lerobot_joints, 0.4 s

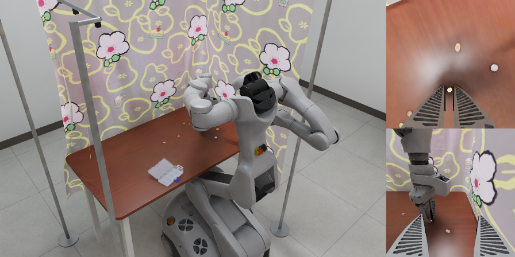R joints -144 4 9 -166 5 -24 6, 347 -265 157, 92 -2 -39, -2 -100 0, 118. L joints -14 -24 112 -38 -25 39 -69, 480 -174 17, 0 0 -100, -93 36 0, 18. Camera -840 1021 1233, 63 -53 -56, -65 -76 0
{"right_j1.pos": -144.3, "right_j2.pos": 4.1, "right_j3.pos": 8.6, "right_j4.pos": -165.5, "right_j5.pos": 4.7, "right_j6.pos": -24.0, "right_j7.pos": 5.9, "right_grip.pos": 99, "left_j1.pos": -14.0, "left_j2.pos": -24.4, "left_j3.pos": 111.5, "left_j4.pos": -38.0, "left_j5.pos": -25.4, "left_j6.pos": 38.5, "left_j7.pos": -69.2, "left_grip.pos": 15}

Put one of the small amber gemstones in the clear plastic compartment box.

{"right_j1.pos": -144.3, "right_j2.pos": 4.1, "right_j3.pos": 8.6, "right_j4.pos": -165.5, "right_j5.pos": 4.7, "right_j6.pos": -24.0, "right_j7.pos": 5.9, "right_grip.pos": 99, "left_j1.pos": -14.0, "left_j2.pos": -24.5, "left_j3.pos": 112.6, "left_j4.pos": -37.6, "left_j5.pos": -26.4, "left_j6.pos": 38.1, "left_j7.pos": -68.7, "left_grip.pos": 16}
